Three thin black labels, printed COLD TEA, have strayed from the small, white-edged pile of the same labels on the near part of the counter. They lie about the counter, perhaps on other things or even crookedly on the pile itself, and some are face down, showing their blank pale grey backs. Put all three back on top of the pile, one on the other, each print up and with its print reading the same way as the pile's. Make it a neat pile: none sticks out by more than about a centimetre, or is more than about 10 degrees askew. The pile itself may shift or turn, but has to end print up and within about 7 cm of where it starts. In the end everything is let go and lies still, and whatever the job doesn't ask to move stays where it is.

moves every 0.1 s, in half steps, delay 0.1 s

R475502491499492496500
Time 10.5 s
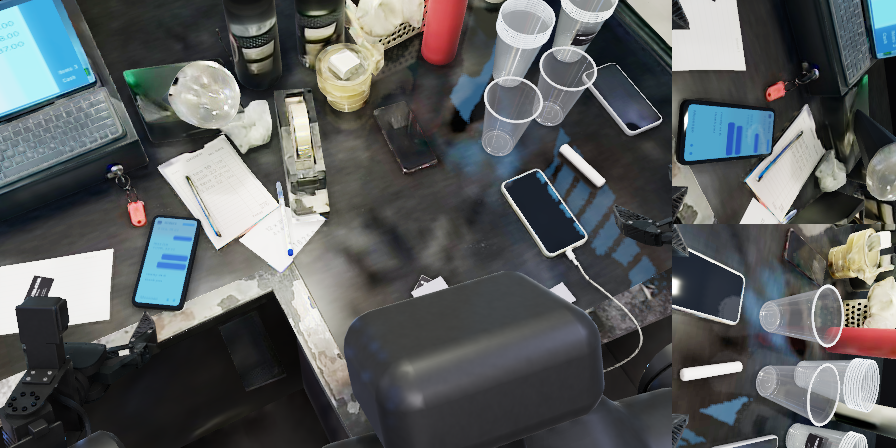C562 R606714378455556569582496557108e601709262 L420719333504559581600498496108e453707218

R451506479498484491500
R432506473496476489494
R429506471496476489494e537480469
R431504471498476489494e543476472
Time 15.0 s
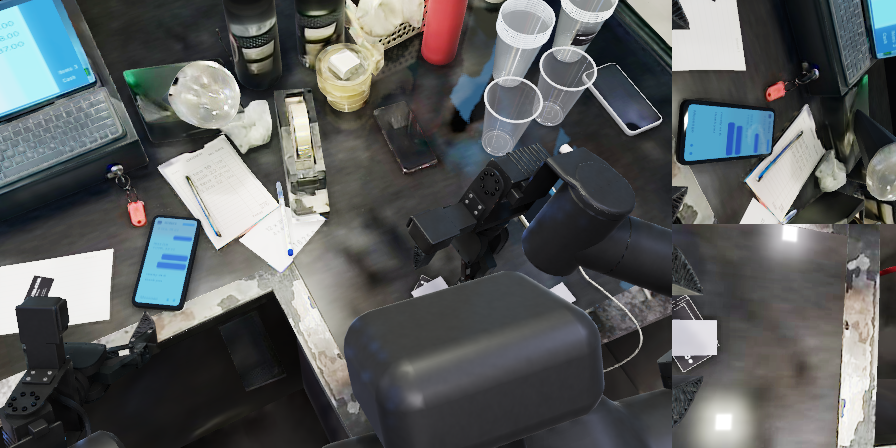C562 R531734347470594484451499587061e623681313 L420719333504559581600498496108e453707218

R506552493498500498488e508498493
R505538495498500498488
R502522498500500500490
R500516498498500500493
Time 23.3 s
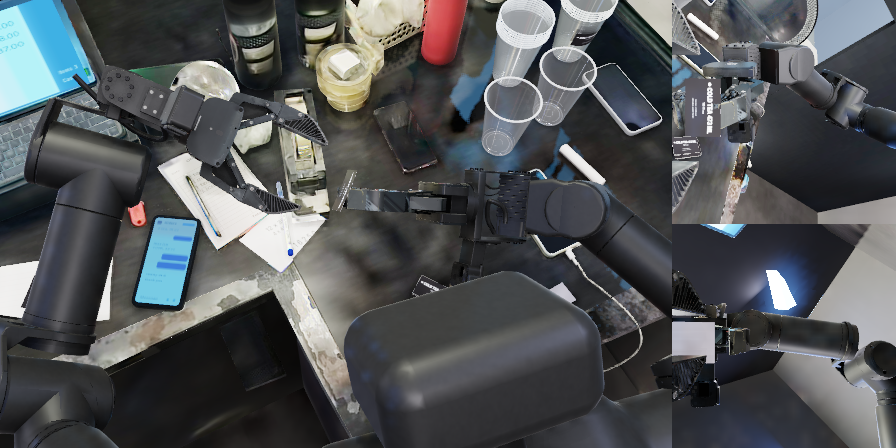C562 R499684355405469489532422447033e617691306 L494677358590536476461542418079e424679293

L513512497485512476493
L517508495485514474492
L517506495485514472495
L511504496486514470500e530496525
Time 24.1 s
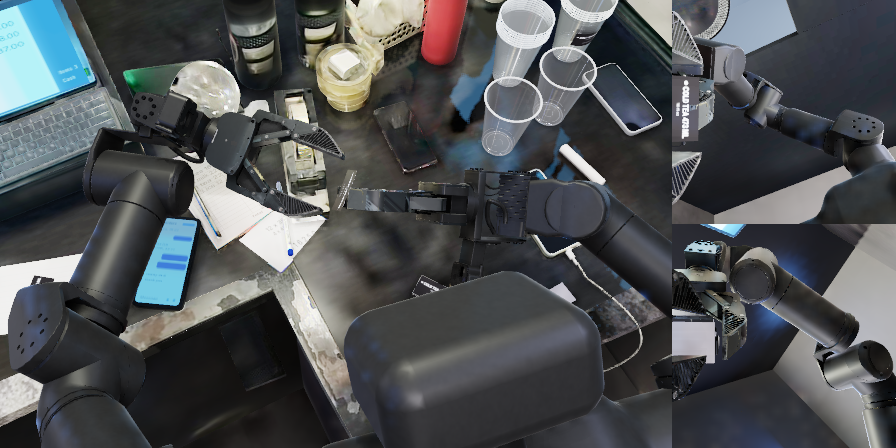C562 R499684355405469489532422447033e617691306 L498679357591502459461540417069e431677301

L511506496
L511508496
L513508495
L511506496e497490505
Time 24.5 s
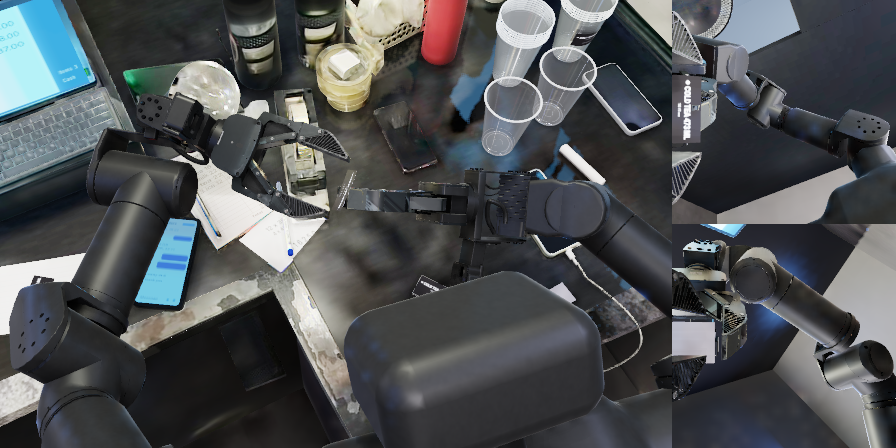C562 R499684355405469489532422447033e617691306 L500680356591503459461541417069e431677301

L507504495500502500494e495488505
L500506498500502502494
L500502500500500500488
L500502498500500500488
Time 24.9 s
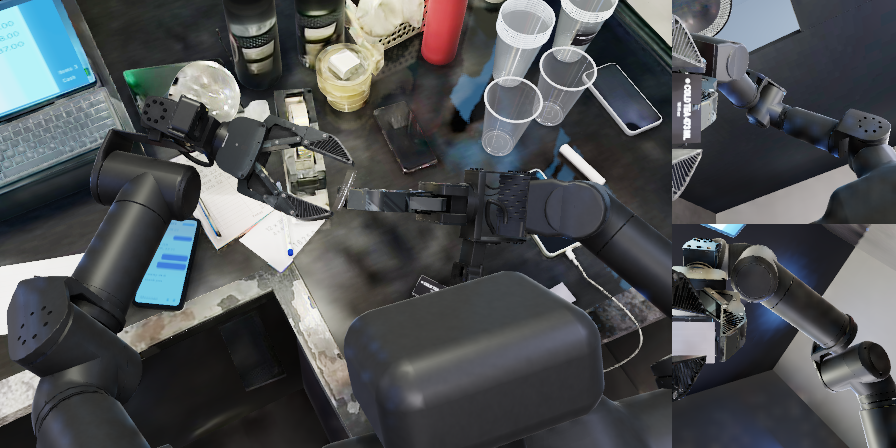C562 R499684355405469489532422447033e617691306 L501681356591502458461541417062e430676301

L502500498500500500488
L500502498500500500490
L502502498500502500493
L502502498500502500495
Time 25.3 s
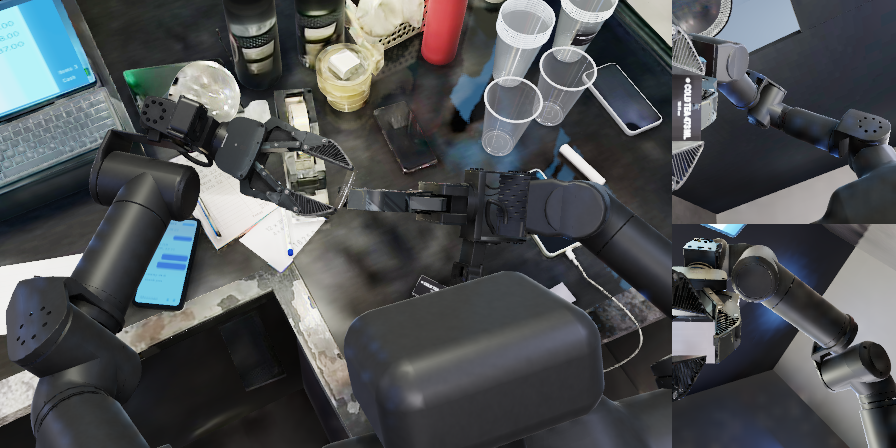C562 R500684355405469489532422447033e617691306 L501681356591502459461541417053e430676301

L502500498500500500495
L502500498500500500495
L502500498500500500505
hold
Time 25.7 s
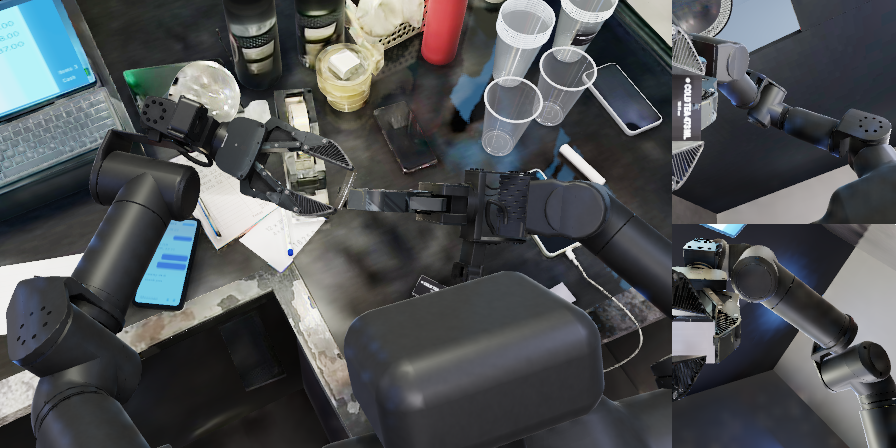C562 R500684355405469489532422447033e617691306 L501681356591502459461541417053e430676301

hold
hold
R500498500502500500516
R500498500502500500516
R500498500500500500513
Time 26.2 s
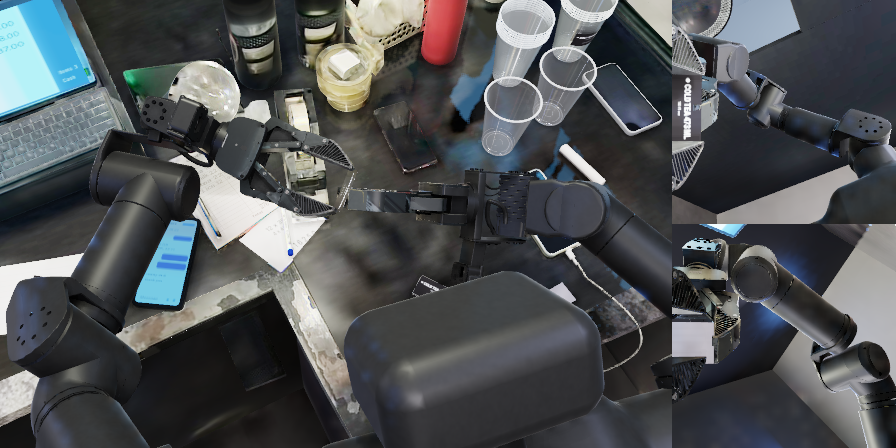C562 R499684355405470488532422446043e617691306 L501681356591502459461541417053e430676301

R500498500500500500506
hold
hold
hold
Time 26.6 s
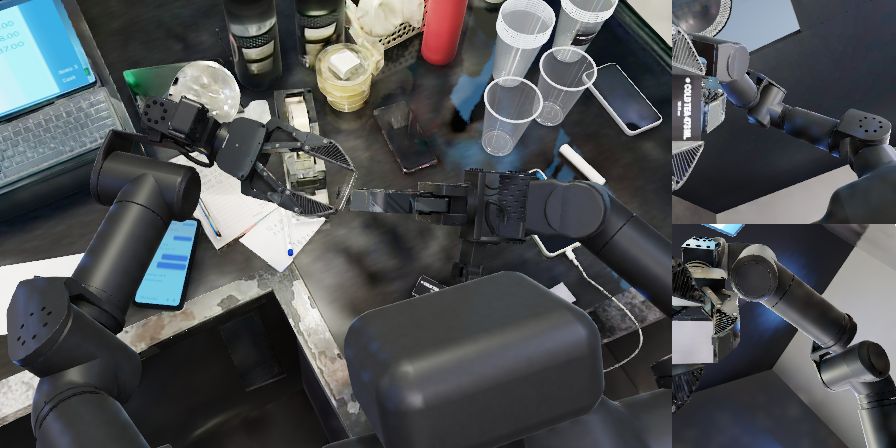C562 R499684355405469488532422446048e618691306 L501681356591502459461541417053e430676301

hold
R525514497500500500508 L494496501
R549528492500500500508 L485492503
R565538491508496491508 L498510500495490505500
R567540492517492485500 L513530497491480512500
R558530498519492486500 L517540485491482512500
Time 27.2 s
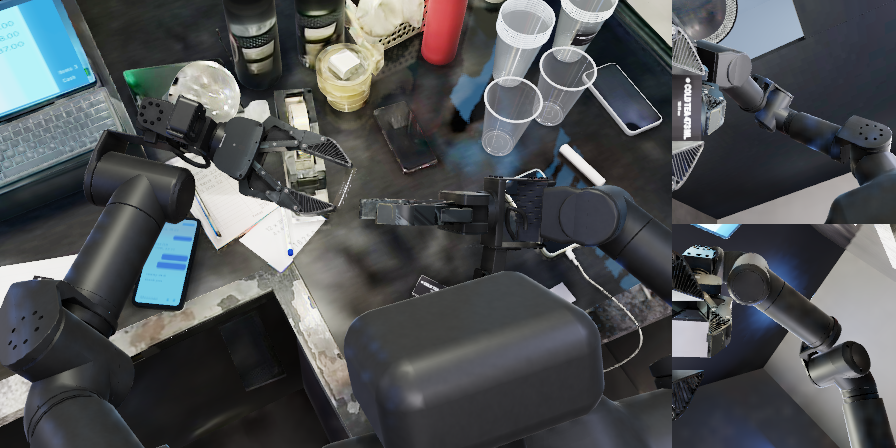C562 R510690352405475483531424443057e623687305 L502683357594505465466537413053e426676298

R558526498519490486500 L520538484489482512500
R564526495522490484500 L524540485489480514500e451490459
R558524496518492483500 L518536483489484512500
R559524494518490483500 L518534483489484514500
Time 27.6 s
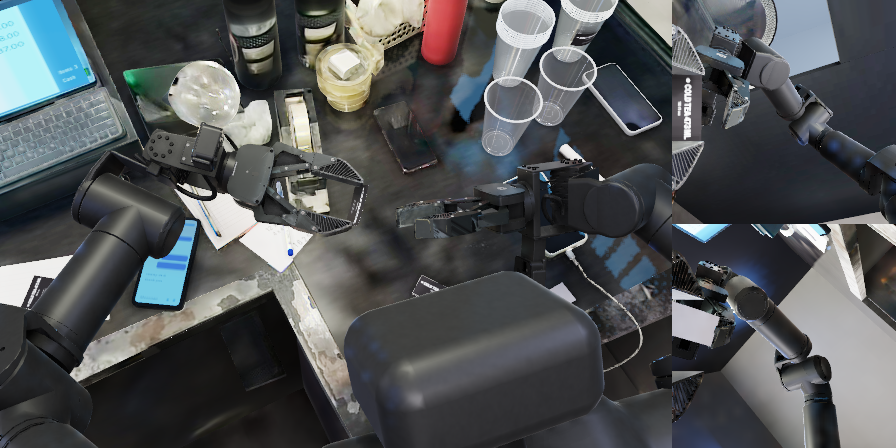C562 R522696351404488474527429435057e629680305 L506690354597511478476528407053e417675289

R563524491522488484500 L523536487489478514500
R556520496519492488500 L520534484491482512500
R557522494519490486500 L520536482489482512500
R563528491522488482500 L523536487489478514500
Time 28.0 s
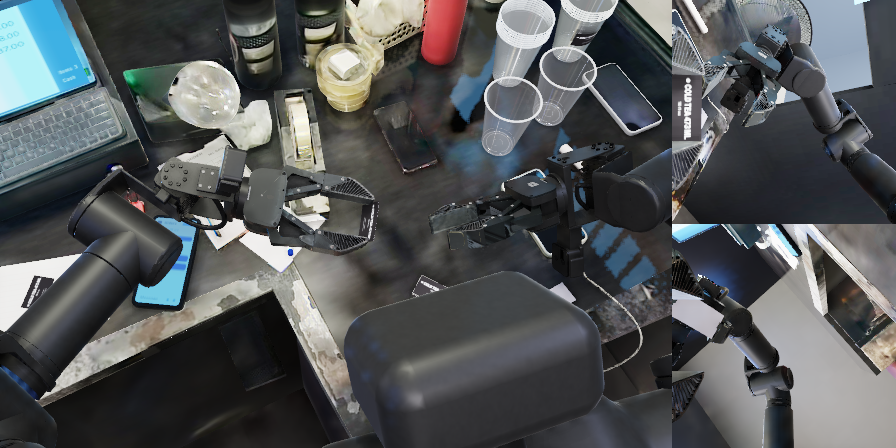C562 R534701349406503465525436427057e634673305 L510697353598519492489519402053e411673283

R552520495517490485500 L518532483491484512500
R553522493519490486505 L520530484489482512500
R559528490524488483505 L521538486486476516500
R547522492517490487500 L518530483491484512500
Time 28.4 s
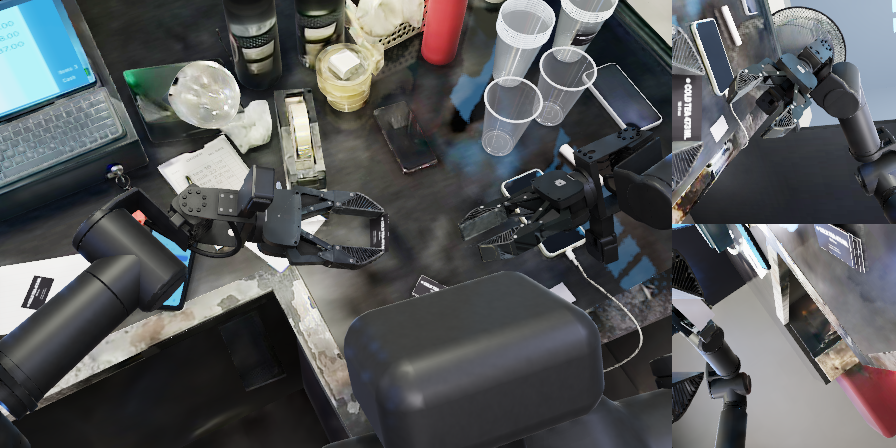C562 R545706347411520460524445420060e638666304 L515704351596528506503510401054e407672278

R547524492517488485500 L518530483491484512500e492504480
R557532490525486481500 L521538488486474516500e494506480
R542520495517492487500 L517524487490484508500
R539524492517490487500 L517522487492484510500
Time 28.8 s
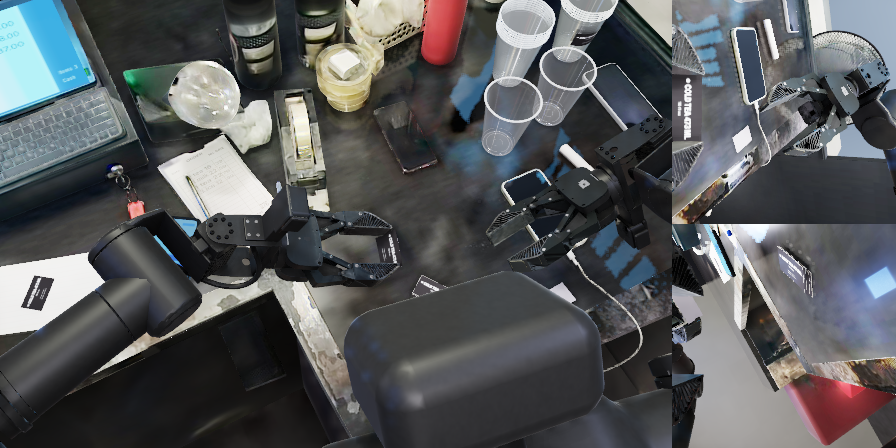C562 R554711346417534457525454415062e641660303 L518710349592537516515504401054e405671274

R549534490524486483500 L518536494488474516500
R557538490527484477500e516452493 L524538483486472517500
R553540489527484477500 L522538482484472517500
R549538492527484477505 L522536482484474517500
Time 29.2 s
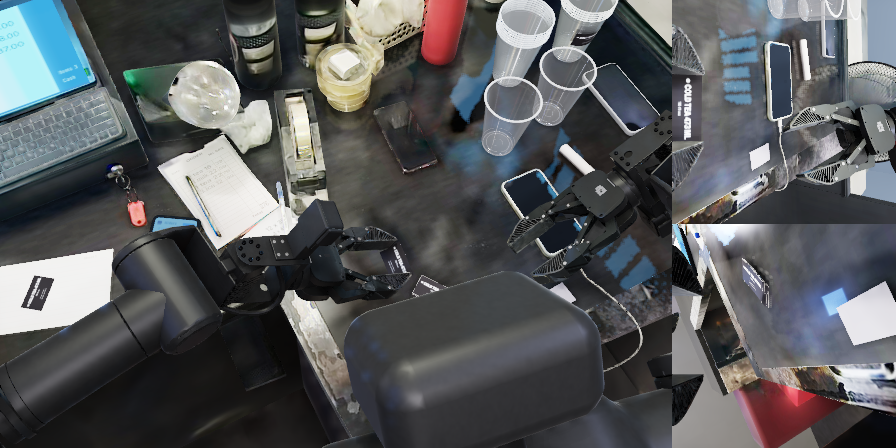C562 R565719344428554457529467410062e644653302 L521718348581550530536498407054e406673275

R543536491527484477505 L521534488486472517500
R537534489527482477500 L521532490486472517500
R535532491527482479500 L519530488486474517500
R520518494517490487500 L511516494492484509500e530530514
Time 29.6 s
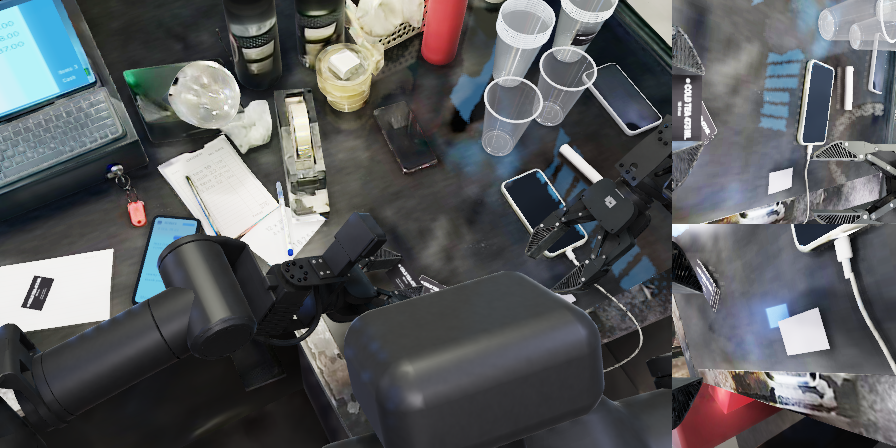C562 R573726344443573463535481408066e646646300 L524726346565564540555495417053e412677280

R516518493515490487500 L511512496492484509500e534534513
R518522494520488484500 L506520499489478514500
R514516493515490487500 L513514495490484508500
R514512493515490487500 L506514499492482509500
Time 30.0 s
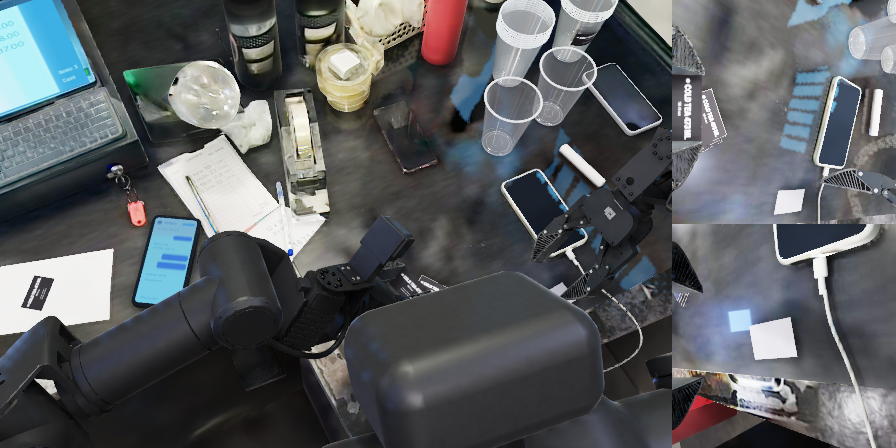C562 R576729343453582469540488409066e647640299 L526729345556571543565494424053e419683284

R513514497517490485500 L502516498489480512500
R511512494515490487500 L509514496490484510500
R505508495509494494500 L504508501495490505500
R505506497510494492500 L502508498494488507500
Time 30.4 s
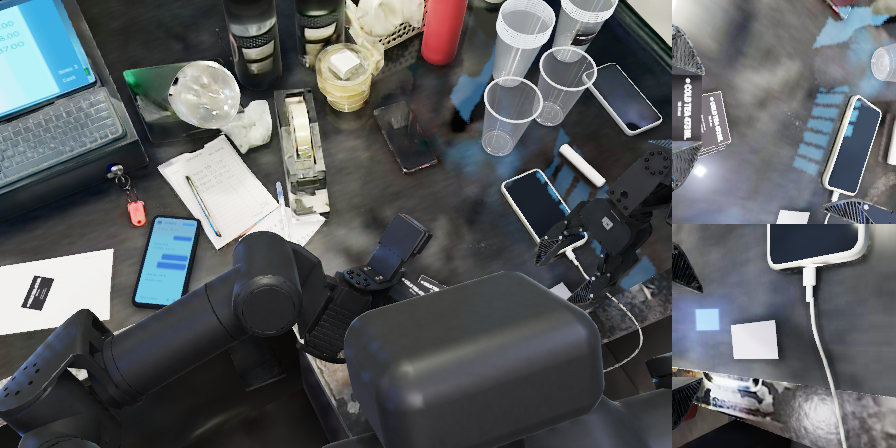C562 R577731343461589476544495411066e647636298 L527731345546577545574495433053e426687288

R507506497515490487500 L500512498492482510500
R503504497517488485500 L507512495490482510500
R501500496512492490500 L505510497492488507500
L502508498490484510500
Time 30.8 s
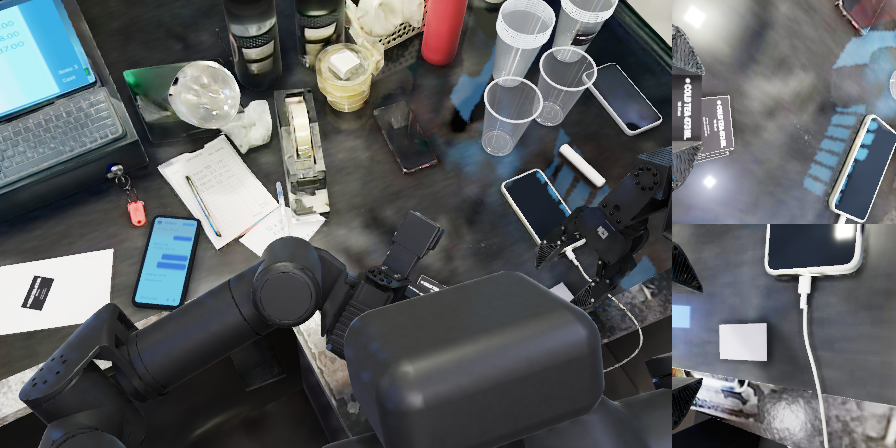C562 R578732343470594483550500413066e647633298 L527733345535582545581497442053e432689291

L498508500486474516500
L506504501492482510500
L504502501497496503500
hold
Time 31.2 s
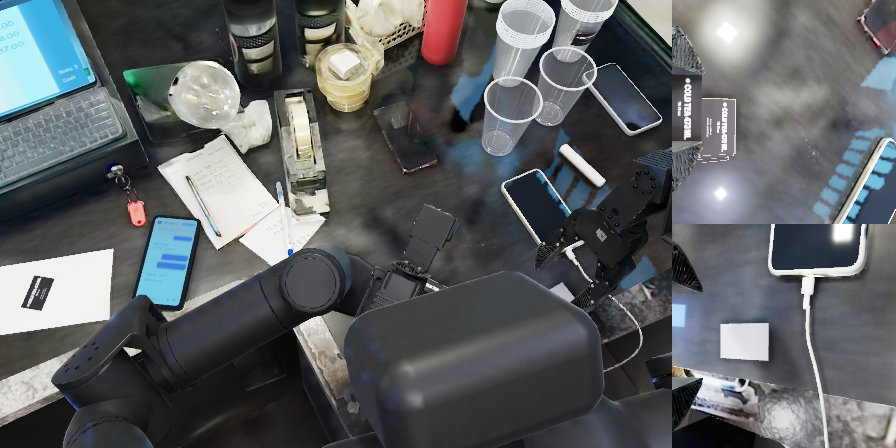C562 R578732343470594483550500413066e647633298 L527734345524587544587500451053e437690293

hold
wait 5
L506498501
L511494504
L522490511
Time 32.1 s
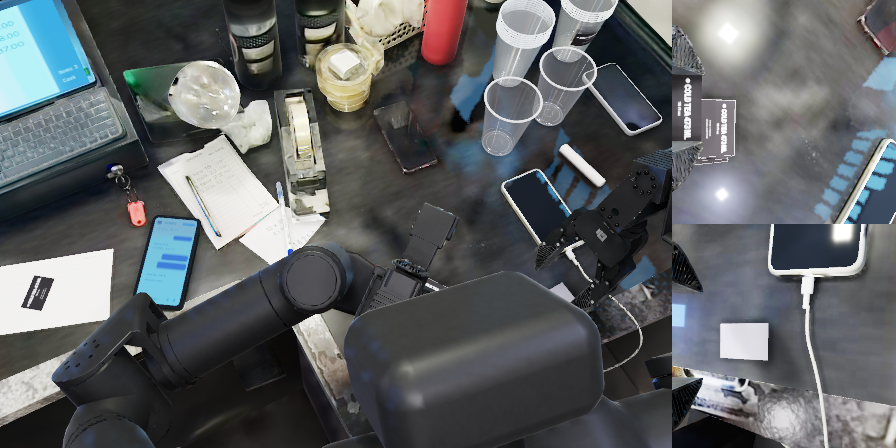C562 R579732343471594483550500413066e647633298 L528734345524587543587500451053e438689295

L531490517e512470537
L539516520e519474535
L534538524
L524534511
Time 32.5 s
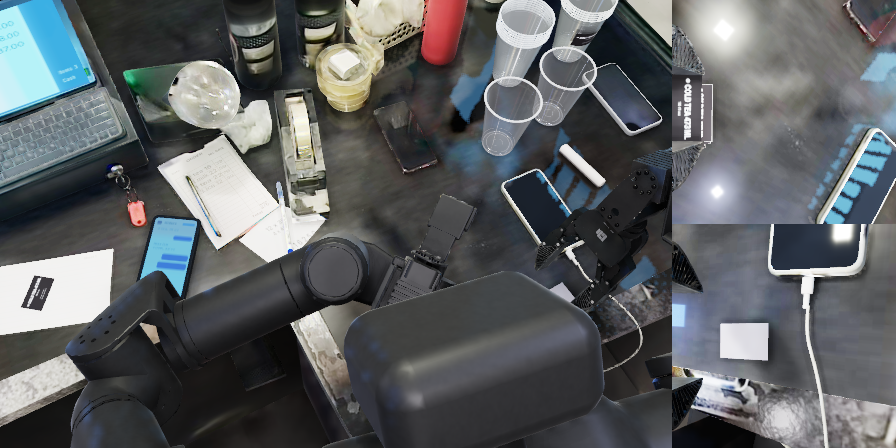C562 R579732343471594483550500413066e647633298 L535736349524587544587500451053e441686299

L512524502
L504522501e495492505
L500522498e493490505
L498514502
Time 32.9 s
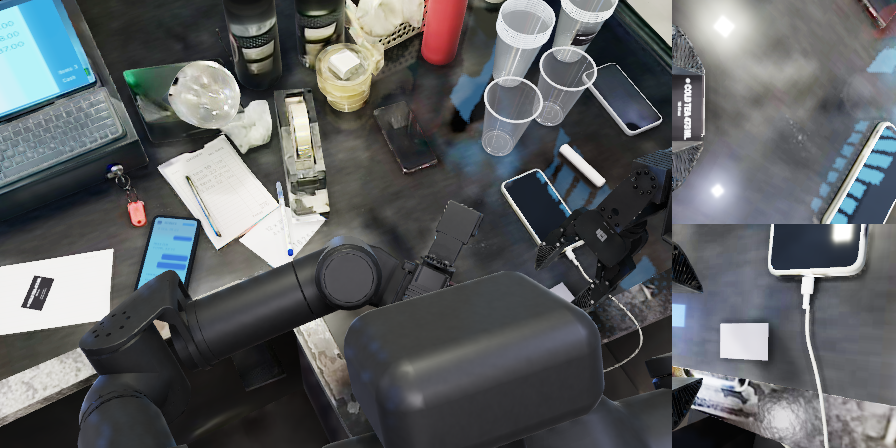C562 R579732343471594483550500413066e647633298 L536741349524587543587500451053e443686300

L500508502
L500504500
L500502500500500500514
L500502500500500500514e497494503
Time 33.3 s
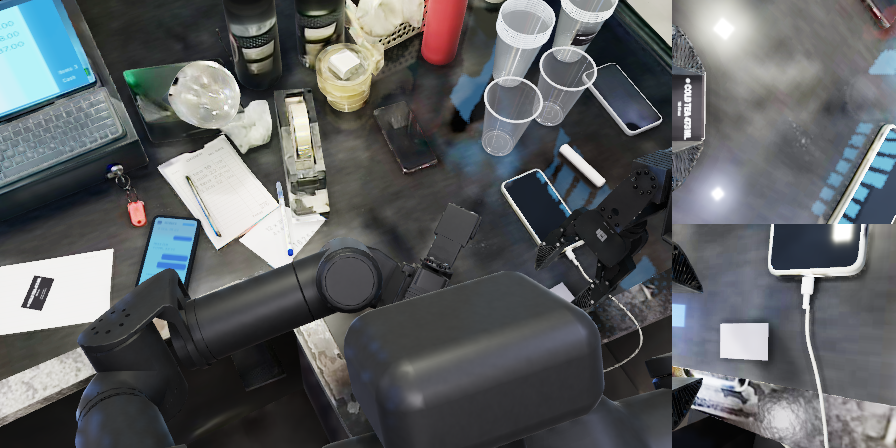C562 R579732343471594483550500413066e647633298 L536742349524587543587500451055e442685300

L502502500500500500511
hold
hold
hold
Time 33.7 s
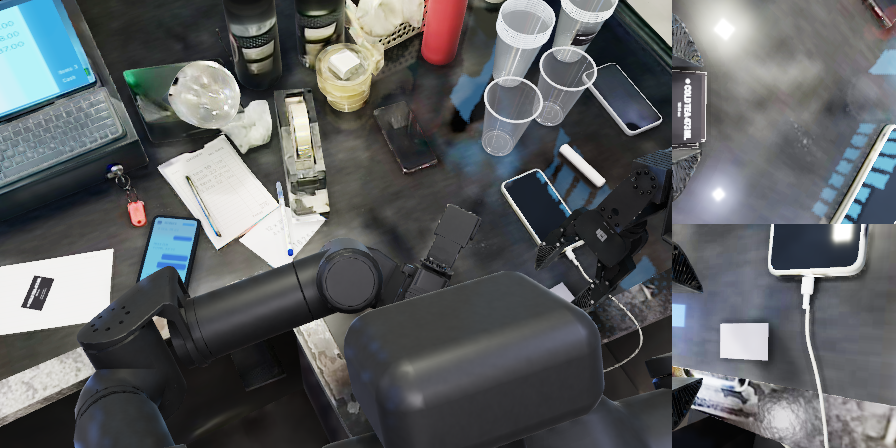C562 R579732343471594483550500413066e647633298 L536742349524587543587500451066e442685301

hold
L502488500
L500478500
L500462502500500498510
L500452502500500498510
L499466506502500500508e495478515
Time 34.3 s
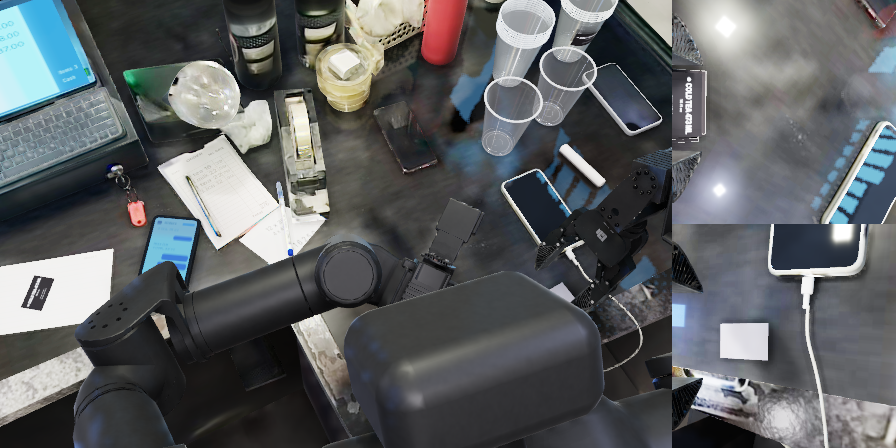C562 R579732343471594483550500413066e647633298 L536736348525587542587499451073e442683302

L499486506e496484511
hold
hold
hold
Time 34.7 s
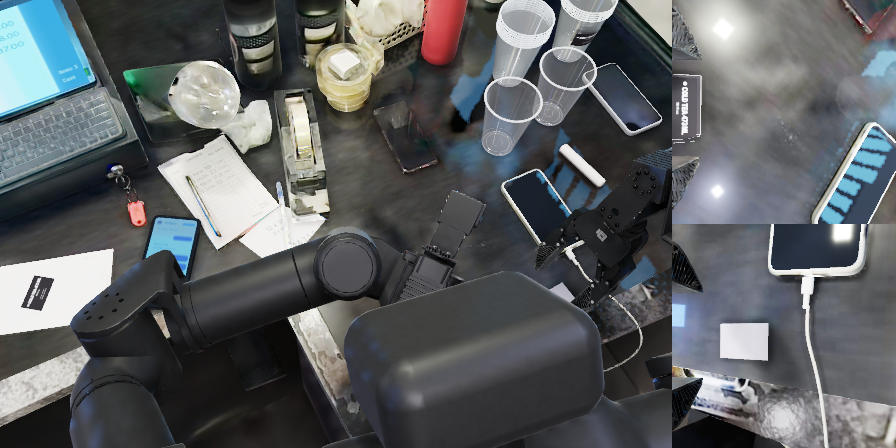C562 R579732343471594483550500413066e647633298 L536735349524587543587500451075e440680303

hold
R503514503500500500494 L486478497499500494500
R505528503500500500494 L474456499499502487500
R504532501498502502488 L458442503499502484500
R502530498498502502488 L454438503499504484500
R504528501498500502488 L452442504499504484500
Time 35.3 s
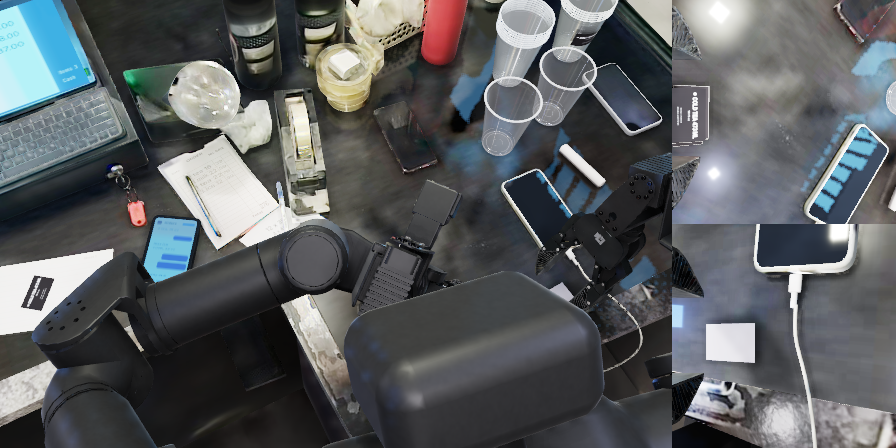C562 R580737344470594483549500413055e647636298 L529725348535585540585490449075e430677299

R502520498498500502489 L450446504500504482500
R500512498498500500493 L442450502498504479500
R500508498 L442452502498504479500
R500514500 L440456502498504479500
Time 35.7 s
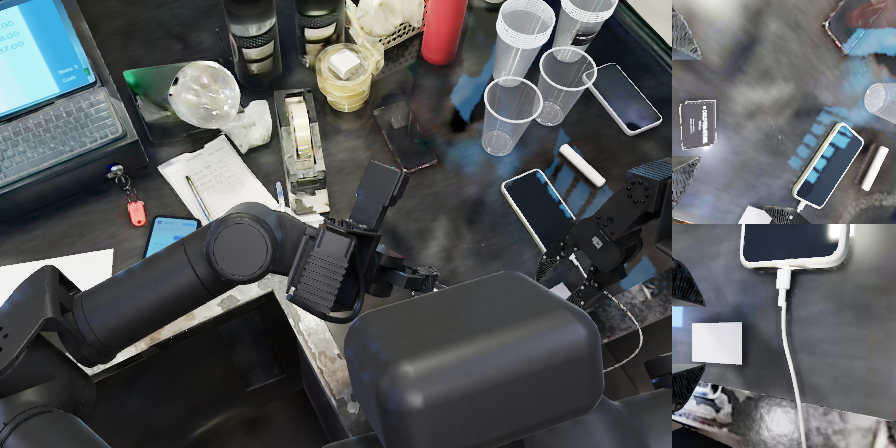C562 R580740344470594483550500413045e647640299 L519715348548579537581476446075e417672291

R500522500 L439460499497506477500
R499520496 L446472503499502484500
R499516496 L446474503498502481500
R500514498 L446472497497506475500
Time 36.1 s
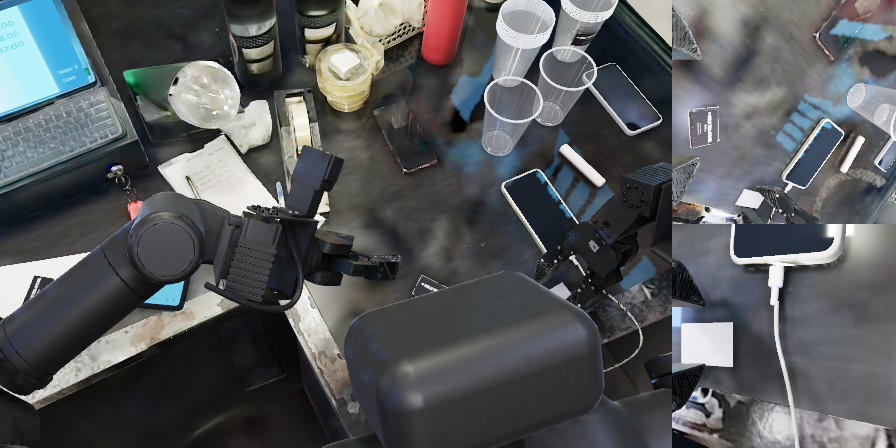C562 R580743344471594483550500413045e647642299 L510708347562571533573462443075e407668280

R501508496500500502494 L431474506497504475505
R500504498500500502494 L436476501495504474505
R502502498498500500488 L441478500496504472505
R500502498498500500488 L443480500496504471500
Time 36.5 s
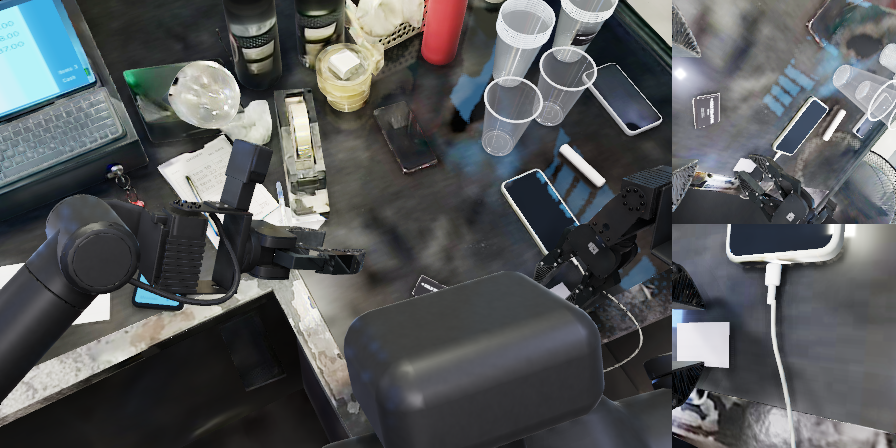C562 R580744344470594483550500413039e647642299 L499701347577557528561447440080e400665269

R500504498500502500488 L446480503494506470500
R502504498500502500491 L450480504493506468500e494504470
R503492497500500500494 L456482503493506466500e499512477
R503480497498500500494 L461486502493506466500
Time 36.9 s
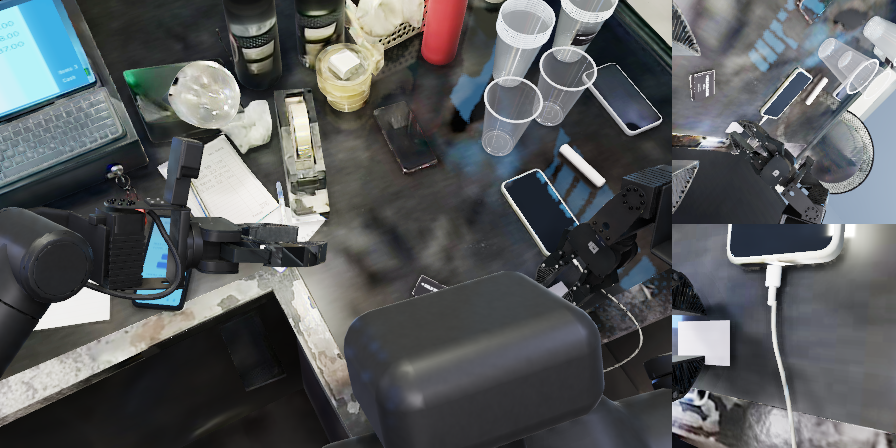C562 R580744344470594483549500413033e647641299 L490696346590538521542432440080e398664263

R500472498498500500494 L471492502495504474500
R498472502500500500504 L483498505497502483500
R500476502 L489500502498502489500
R500482502 L494500501498500491500
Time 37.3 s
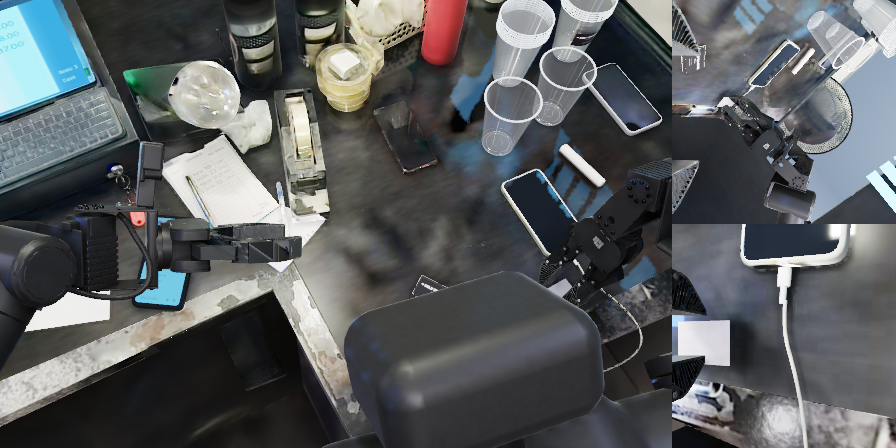C562 R580739344470594482549499413033e647638298 L486694346595525517530426440080e398666261

R500486502 L496500501498500491500
R500486500 L496502501497502493500
R500486500 L496502501499502494500
R500490500
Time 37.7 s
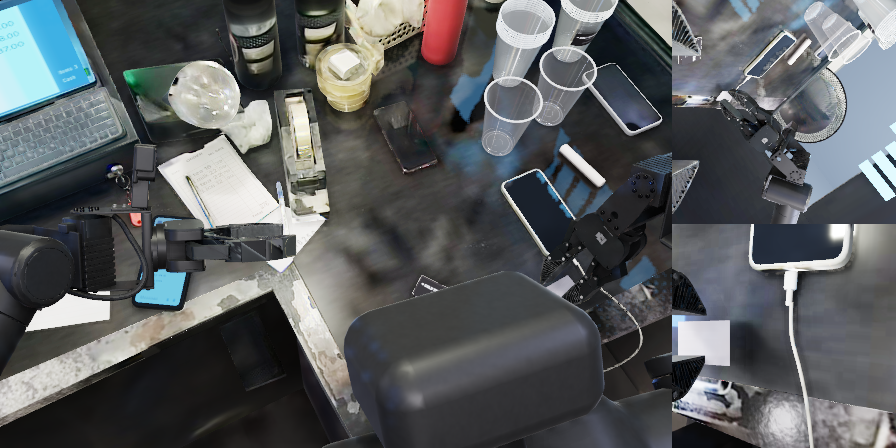C562 R580736344470594482549499413033e647636298 L485693346597519516525424440080e399667261

R498494500 L494500501495502483500
L492496498494506470500
L494506501496504481500
L500508502
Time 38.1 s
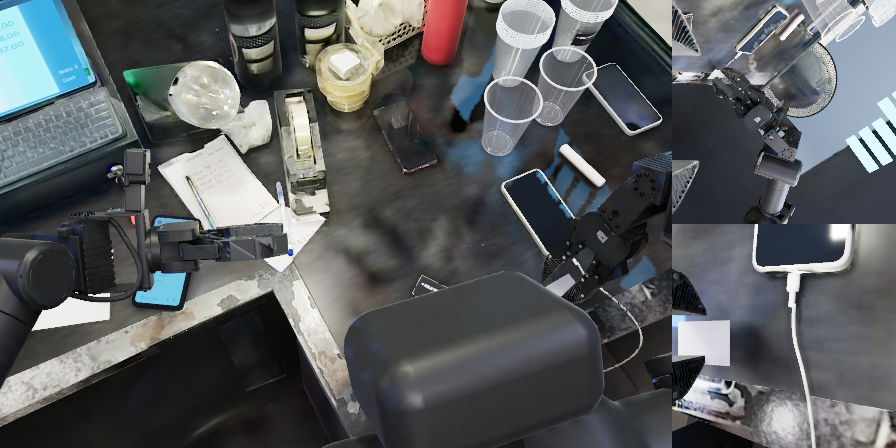C562 R580736344470594482549500413033e647635298 L484692346599506512512420441080e400669262

hold
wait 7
R483480503501500506500
R466460505501498515500
R455446511504496519500
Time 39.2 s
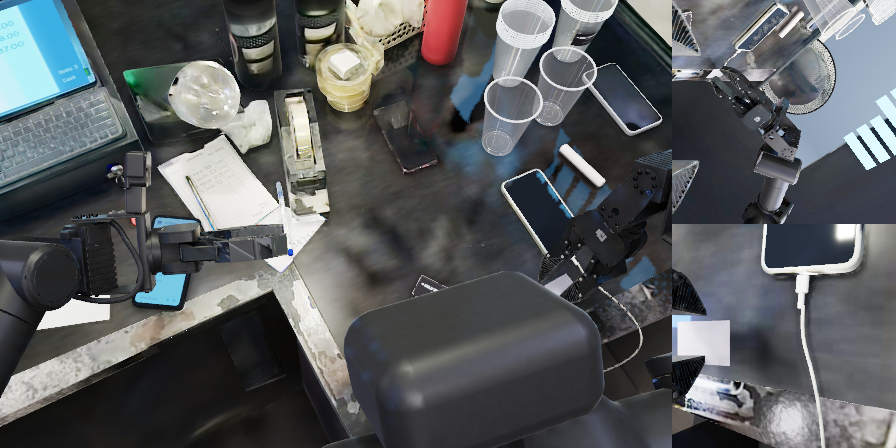C562 R576732343465592482550501413033e647634298 L484693346599506512512420441080e400670262

R452446512504498521500
R451448510502498521500
R449452510501498523500
R444454513503498525500
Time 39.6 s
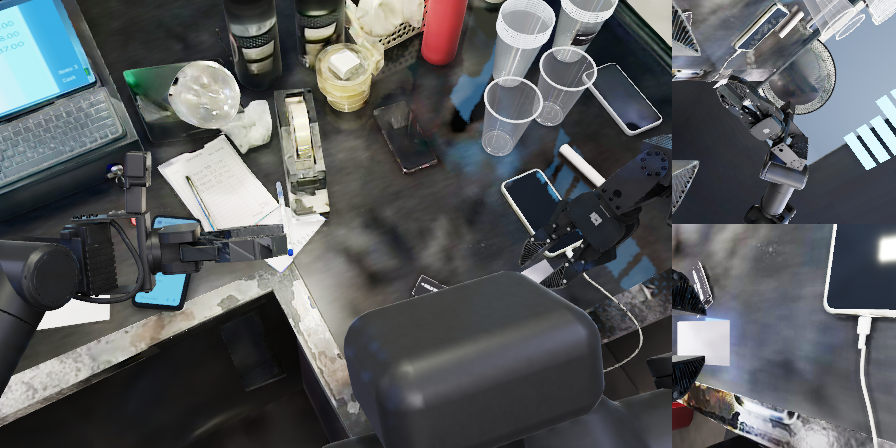C562 R566721345452586482550510414033e647633298 L484693346599506512512420441080e400670262

R444456513503498525500
R440458512503498525500
R438462513502498527500
R445466511501498525500
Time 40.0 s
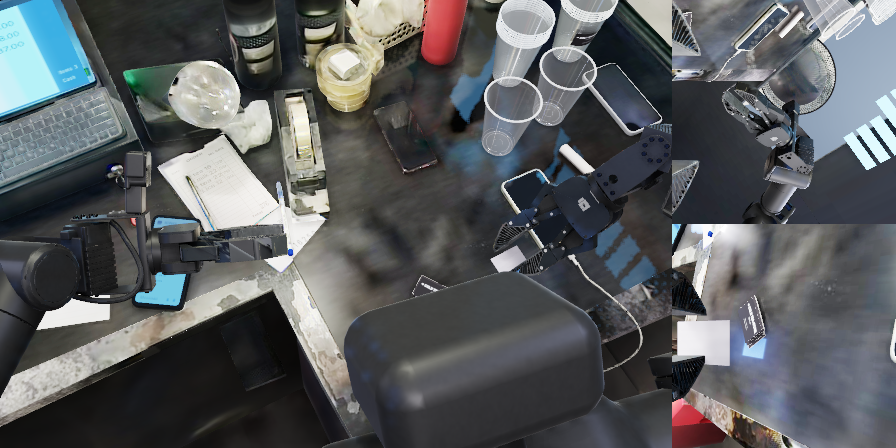C562 R554713346437576482549520415033e647637299 L484693346599506512512420441080e400670262

R442468512500500527500
R436466513502498531500
R449476510501498525500
R449476510500500527500
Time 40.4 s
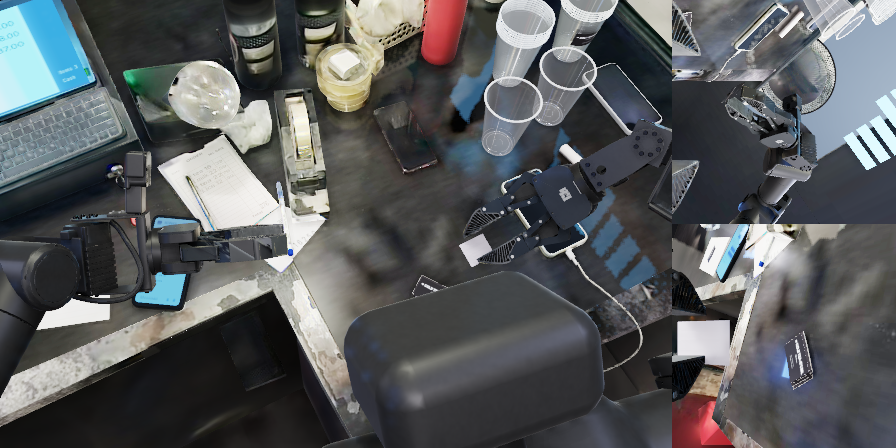C562 R542707348425563481546529416033e646645301 L484693346599506512512420441080e400670262

R438470511501498533500
R458482507501498523500
R458484507501498525500
R449478510501498533500
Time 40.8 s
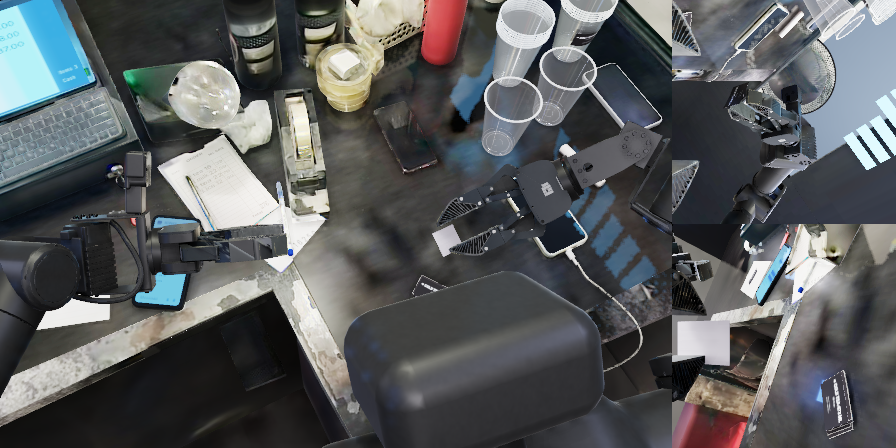C562 R532701350415548480541538417033e643656303 L484693346599506512512420441080e400670262

R441478508500498539500
R445480507500498539500e463592500
R452482506500498539500e455592499
R456480507500498539500
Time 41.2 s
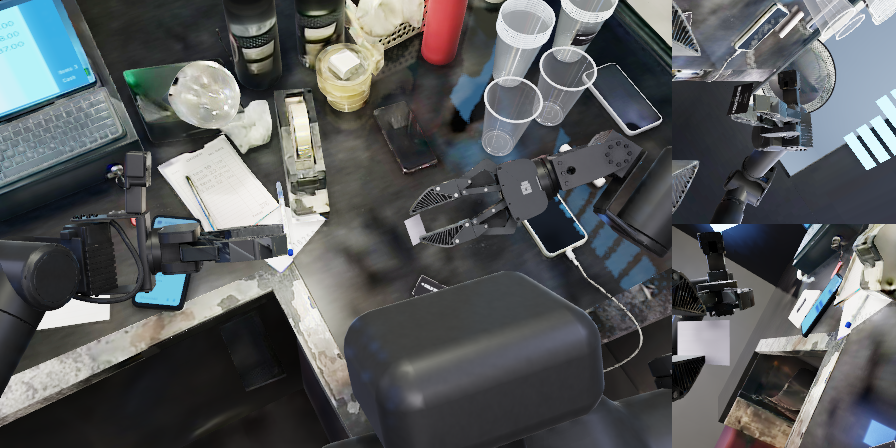C562 R521696351405523478531549418033e636671304 L484693346599506512512420441080e400670262

R461484508500498537500
R464486507498498536500
R468486506498498536500
R472486504500498539500
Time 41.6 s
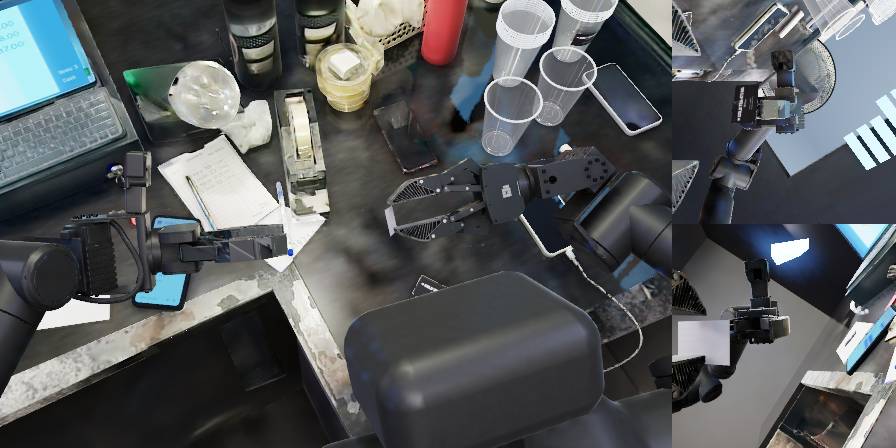C562 R514692352403497476518556419033e625686304 L484693346599506512512420441080e401670263

R479490504500498539500 L519492514500502502500
R483494505498498536500 L537486526499504504500
R489498504499498522500 L532482521
R491502502501498515500 L528490514502504502500
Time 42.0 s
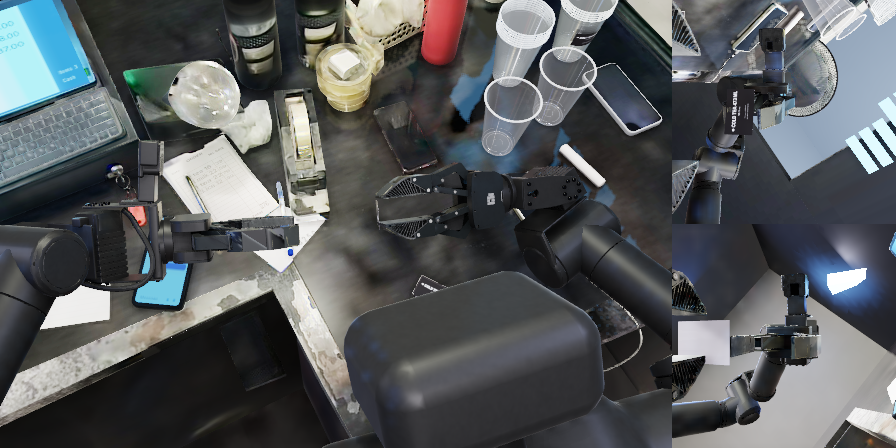C562 R510690352407475474507559419033e612696304 L489691350599508511513420441080e402672267

R497498503501500513500 L530496511
R496502501500500510500 L533494507500504502500
R498502500500500508500 L525496505500504502500
R498502500498500508500 L521496507500504502500
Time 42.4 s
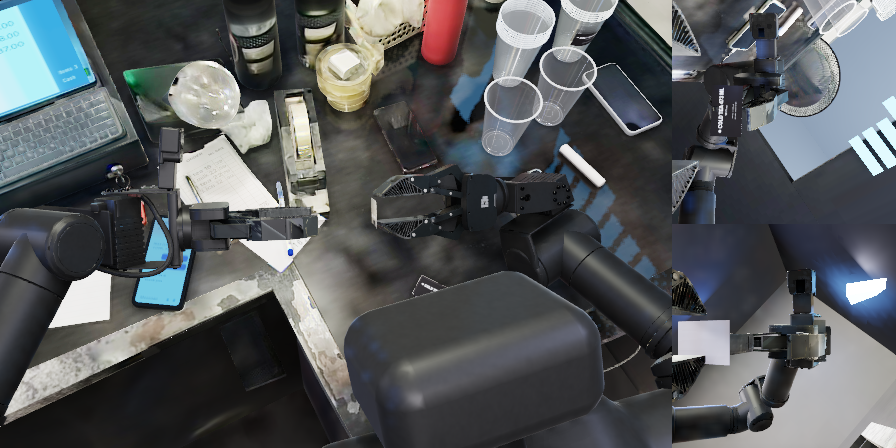C562 R510689353409468474502560420033e607699304 L494690352599509509513420441080e405673271

R498502500499500506500 L517498506
R498502500499500504500 L514498503500502502500
R498500500501500504500 L512498501
L510496502
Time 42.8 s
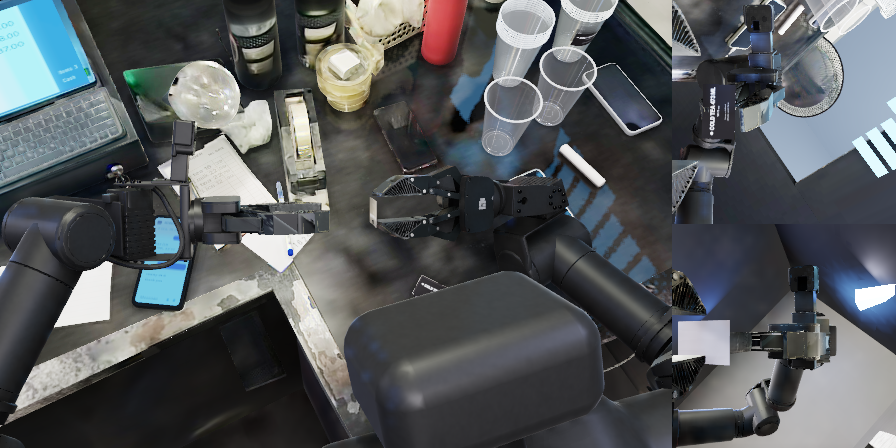C562 R510689353410465474500560420033e604700305 L497690353599511508513421441080e406673274

R498502500499498504500 L510498500500502502500
L510498502
R498502500500500502500 L508498502
L504498499
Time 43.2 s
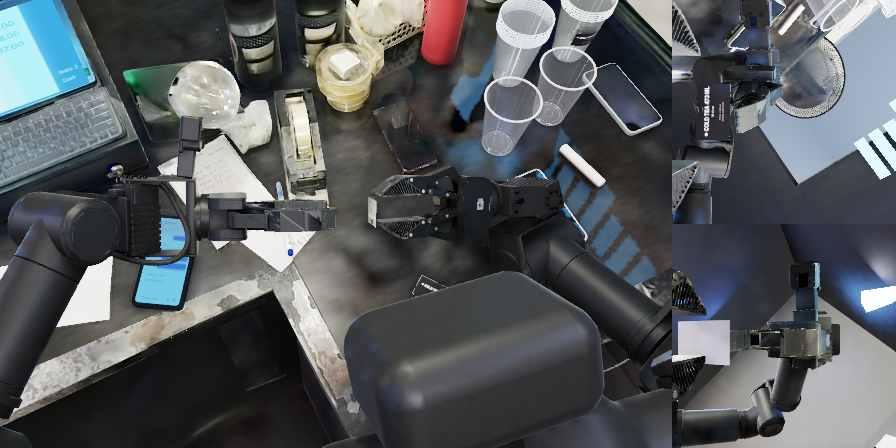C562 R510689353411463473499560420033e603701305 L499690354599511508514421441080e407673275

hold
hold
hold
L509500496499510506500
L513502495498518512500
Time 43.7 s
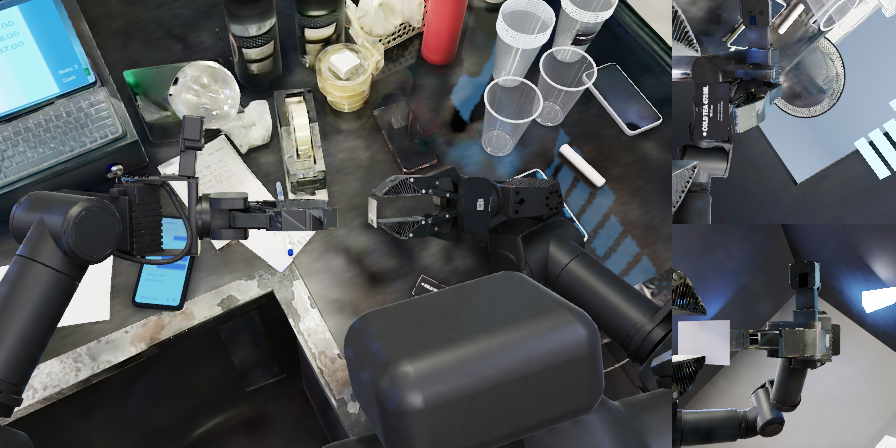C562 R510689353411463473499560420033e603701305 L500691353599513505514420441080e408672279

L521498498498526518494
L523500497497530522494
L523496499497532524489
L519498498495532523492
